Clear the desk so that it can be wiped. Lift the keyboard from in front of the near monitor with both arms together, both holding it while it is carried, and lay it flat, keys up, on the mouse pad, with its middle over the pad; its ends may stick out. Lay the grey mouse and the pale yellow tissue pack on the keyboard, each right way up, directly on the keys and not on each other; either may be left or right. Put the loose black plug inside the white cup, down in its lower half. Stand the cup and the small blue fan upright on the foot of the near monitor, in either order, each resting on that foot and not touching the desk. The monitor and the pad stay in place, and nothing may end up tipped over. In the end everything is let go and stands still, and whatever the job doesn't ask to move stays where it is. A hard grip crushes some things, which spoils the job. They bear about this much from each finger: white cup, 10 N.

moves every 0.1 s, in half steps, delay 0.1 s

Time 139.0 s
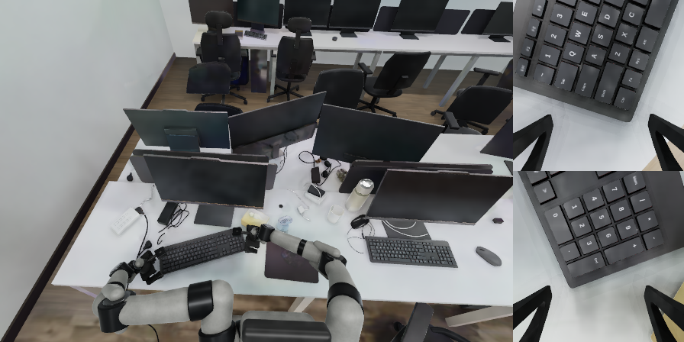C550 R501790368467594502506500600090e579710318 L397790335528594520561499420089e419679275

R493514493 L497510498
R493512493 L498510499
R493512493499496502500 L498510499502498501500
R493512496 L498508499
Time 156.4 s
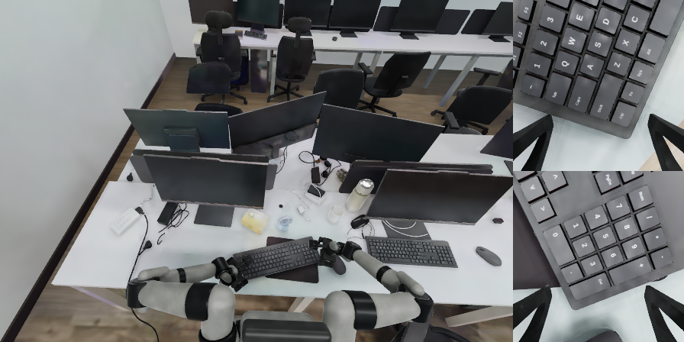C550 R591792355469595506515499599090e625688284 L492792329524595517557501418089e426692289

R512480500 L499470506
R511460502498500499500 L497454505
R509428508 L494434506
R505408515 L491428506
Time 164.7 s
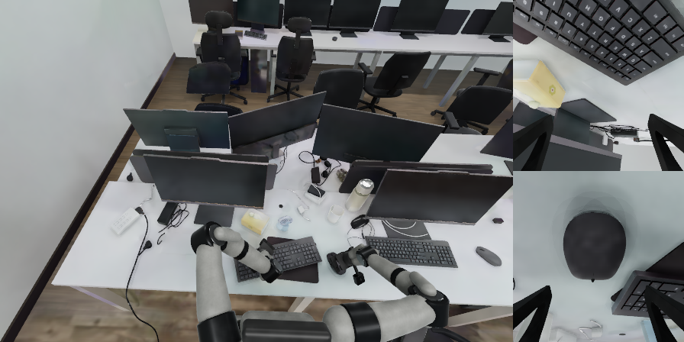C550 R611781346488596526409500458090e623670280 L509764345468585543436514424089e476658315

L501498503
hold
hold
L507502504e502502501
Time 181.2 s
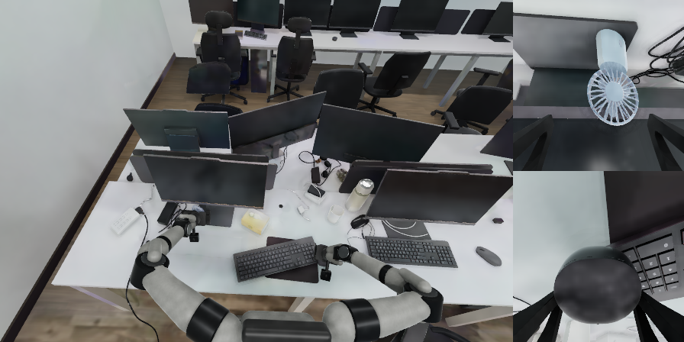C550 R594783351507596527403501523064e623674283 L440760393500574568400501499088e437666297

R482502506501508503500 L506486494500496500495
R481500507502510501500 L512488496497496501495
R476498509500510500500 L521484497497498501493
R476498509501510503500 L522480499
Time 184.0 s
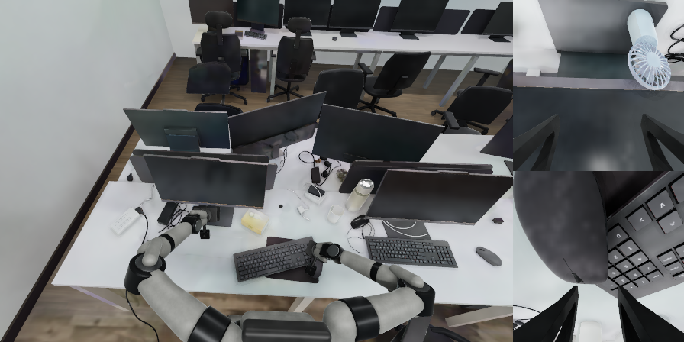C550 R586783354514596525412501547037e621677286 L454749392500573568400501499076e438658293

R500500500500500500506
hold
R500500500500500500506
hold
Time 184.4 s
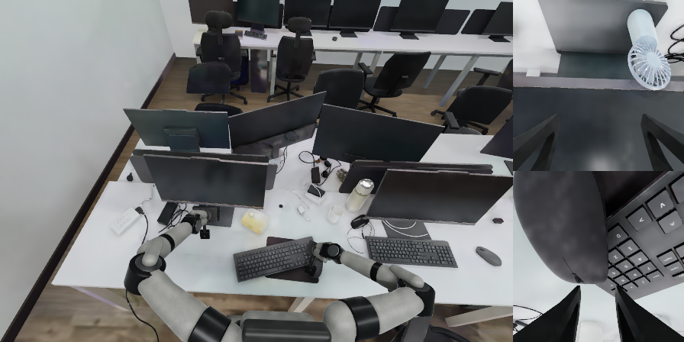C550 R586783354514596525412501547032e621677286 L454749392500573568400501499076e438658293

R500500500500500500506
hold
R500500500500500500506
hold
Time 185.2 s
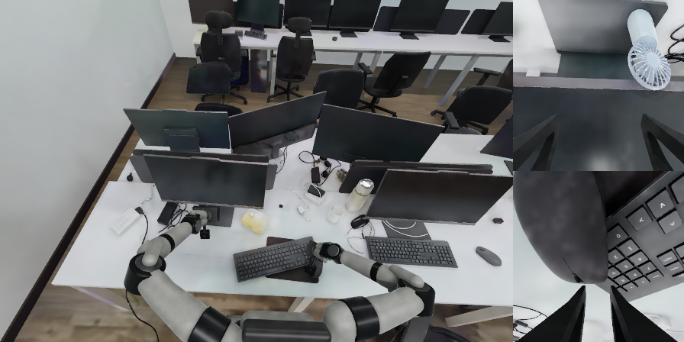C550 R586783354514596525412501547022e621677286 L454749392500573568400501499076e438658293

R500500500500500500506
hold
R500500500500500500506
hold
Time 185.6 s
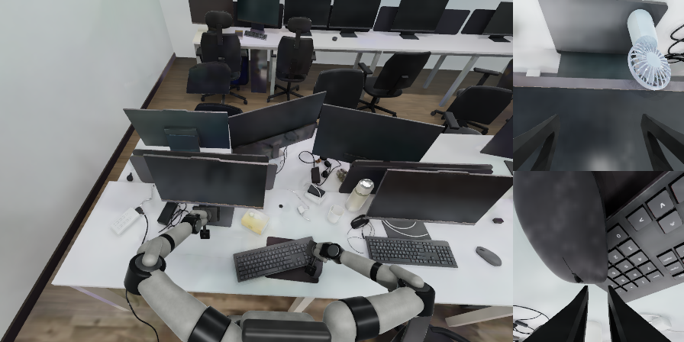C550 R586783354514596525412501547018e621677286 L454749392500573568400501499076e438658293

R500500500500500500506
hold
R500500500500500500506
hold
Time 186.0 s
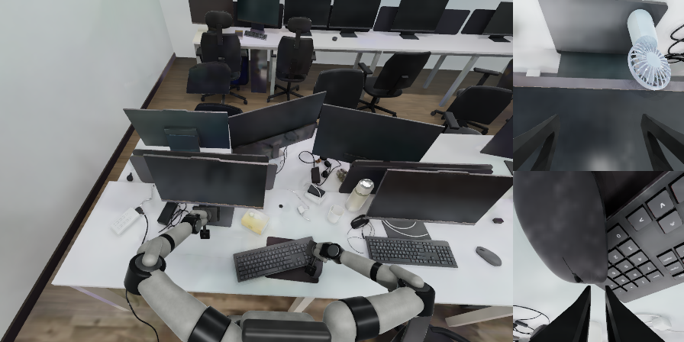C550 R586783354514596525412501547013e621677286 L454749392500573568400501499076e438658293

R500500500500500500506
hold
R500500500500500500506
hold
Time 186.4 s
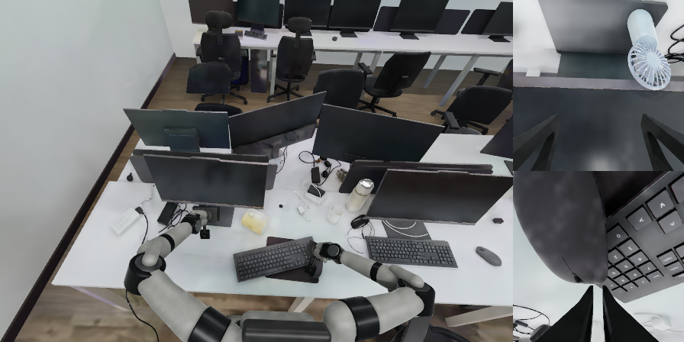C550 R586783354514596525412501547008e621677286 L454749392500573568400501499076e438658293

R500500500500500500506
hold
R500500500500500500506
hold
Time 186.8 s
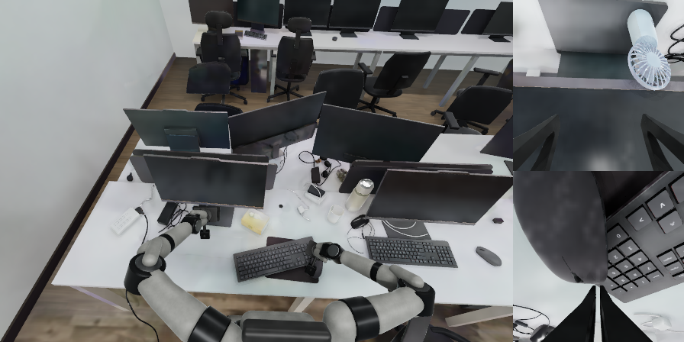C550 R586783354514596525412501547003e621677286 L454749392500573568400501499076e438658293

R500500500500500500506
hold
R500500500500500500506
hold
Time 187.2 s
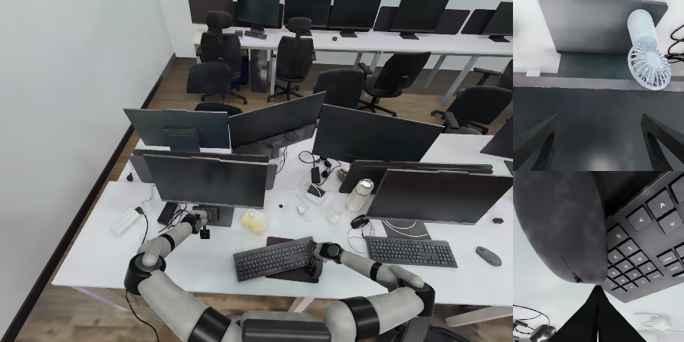C550 R586783354514596525412501547000e622677286 L454749392500573568400501499076e438658293

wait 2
R502494497500500500540
R502490497500500500540
R504484493500500500540
R512480491500500500540
R512486481503496502540
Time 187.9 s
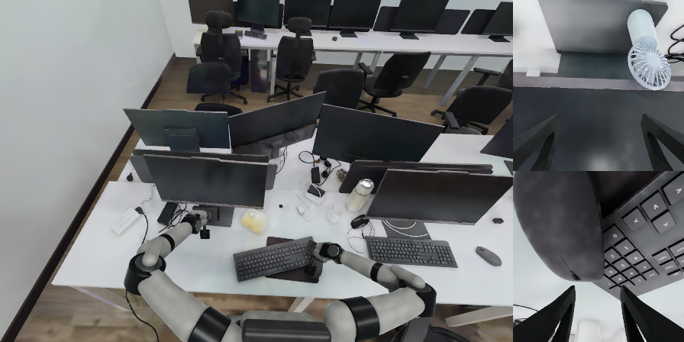C550 R585781354513596525411500546051e622677285 L454749392500573568400501499076e438658293

R507496469504492505532
R504504467504492505515
R505504473505492503505
R502506473507492504500
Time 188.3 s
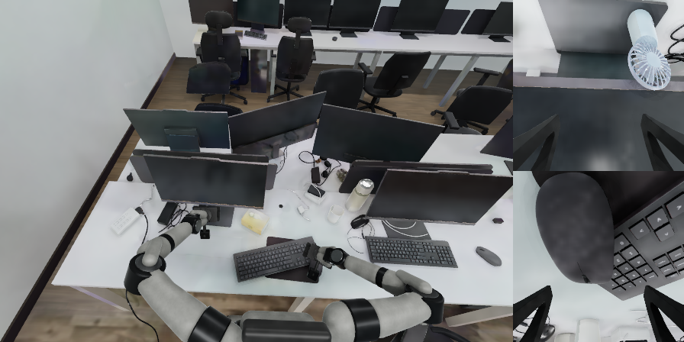C550 R585780349509595529409496542089e623674281 L454749392500573568400501499076e438658293

R502510471505492503500
R503510476505494503500
R502510478504494505500
R502512478502494504500
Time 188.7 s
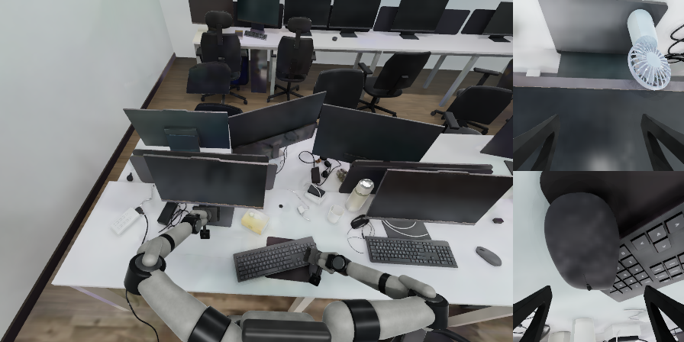C550 R585781345504594534407491536089e624673278 L454749392500573568400501499076e438658293

R503514480503496502500
R499514483502496504500
R500514481502496504500
R504510486
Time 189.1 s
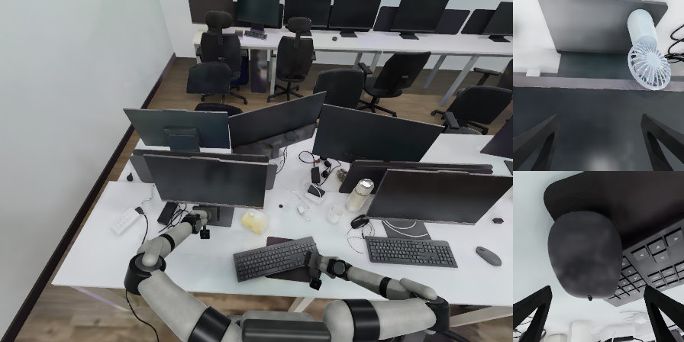C550 R584783343501593536406488533089e624674277 L454749392500573568400501499076e438658293

R505512489
R501512494
R500514496
R500514496
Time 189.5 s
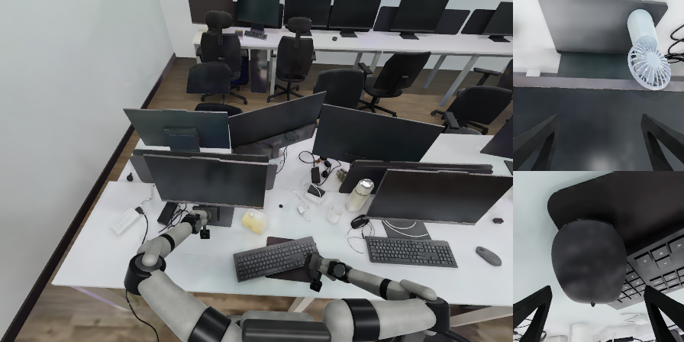C550 R585785342501593537406488533089e625674277 L454749392500573568400501499076e438658293

R498514496
R498512496
R499512497
R498512499
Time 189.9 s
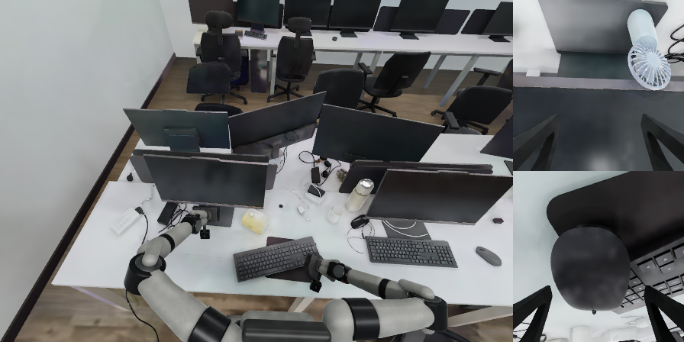C550 R585787342501593536406488533089e624676278 L454749392500573568400501499076e438658293

R498514499
R498514499
R498512499
R499510502
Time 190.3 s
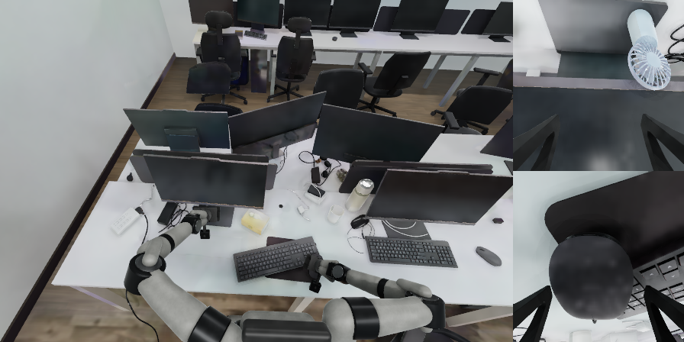C550 R585789342501593536406489533089e624677279 L454749392500573568400501499076e438658293

R499506502500498500495
R499502502500498500495
R498502499500498500492
R500502500502500501492
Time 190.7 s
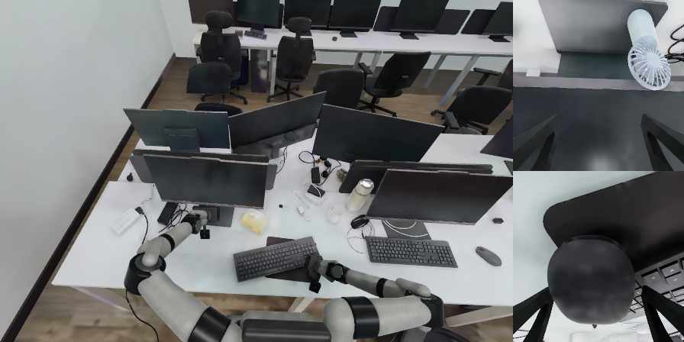C550 R585790342501593536406489533082e624678279 L454749392500573568400501499076e438658293

R498502499499500502492
R501502498499500502492
R500500500500500500492
R497500498500500500492
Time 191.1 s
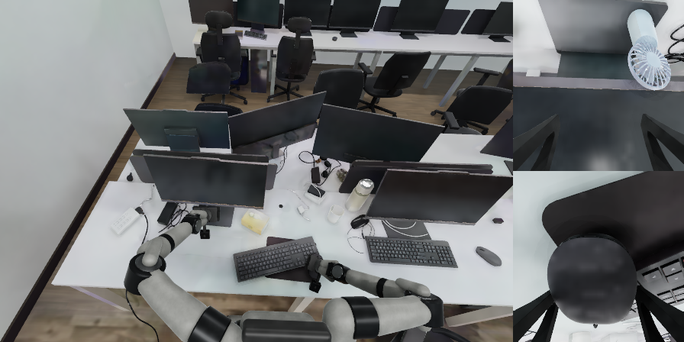C550 R585790343501593537406488533068e624678280 L454749392500573568400501499076e438658293

R499500497500500500492
R499502497500500500492
R499500497500500500492
R499500497500500500495
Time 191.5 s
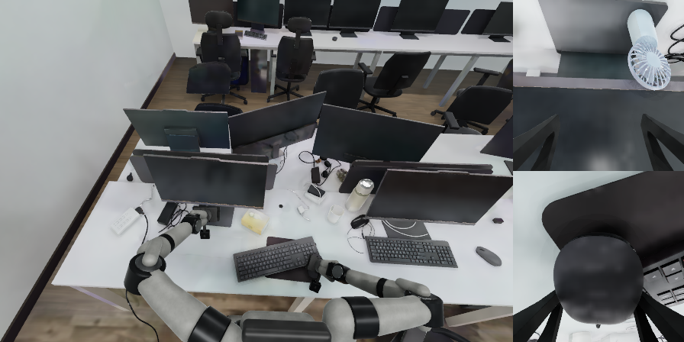C550 R585790343501593537406488533063e624678280 L454749392500573568400501499076e438658293

R501500498500500500495
R498500499500500500506
hold
hold
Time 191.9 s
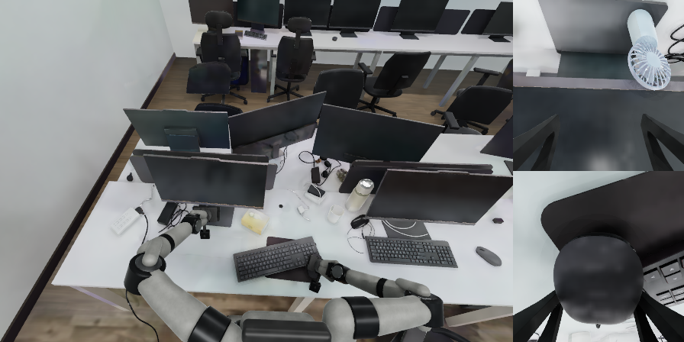C550 R585790342501593537406488533063e624677279 L454749392500573568400501499076e438658293

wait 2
R502478501
R502454501
R497450517496512500500
R495462535492524497500
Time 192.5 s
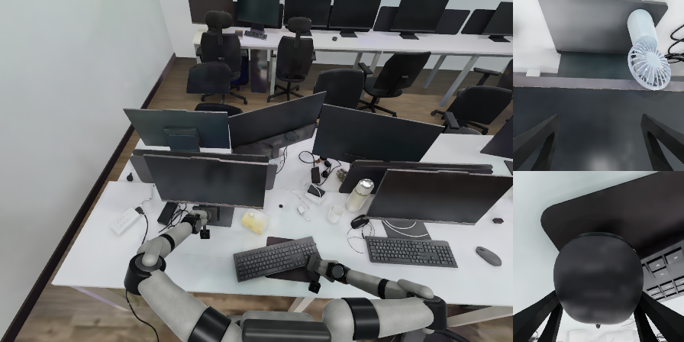C550 R583786341500594535407488534063e624676278 L454749392500573568400501499076e438658293

R484478537492524497500
R474488534493520500500
R478496531493520500500
R486496527496516500500
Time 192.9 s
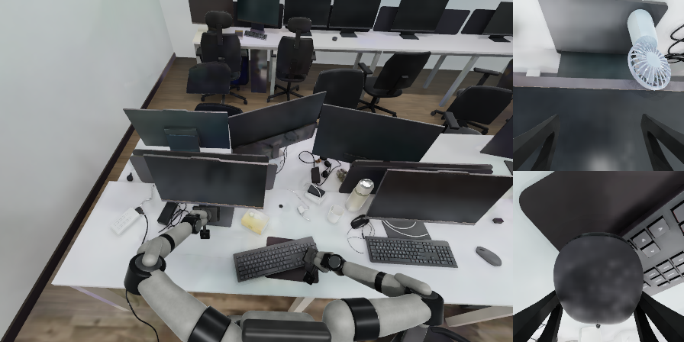C550 R580782348507596528414491550063e623676282 L454749392500573568400501499076e438658293

R489500521494516499500
R486502522491520499500
R483500532493522500500
R485498524496514500500
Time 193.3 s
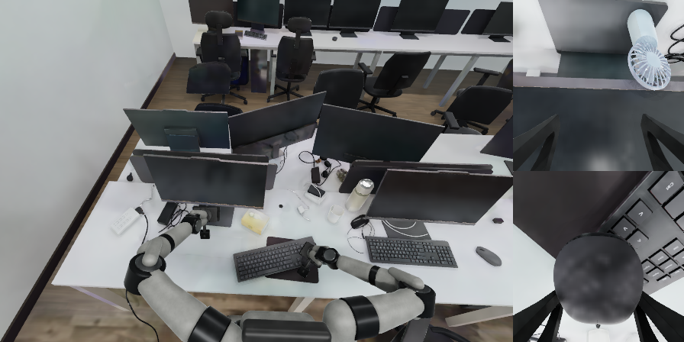C550 R578782352511597522421494561063e622679287 L454749392500573568400501499076e438658293

R486500519494514499500
R486502522493520500500
R481498531493522500500
R486498519494514501500
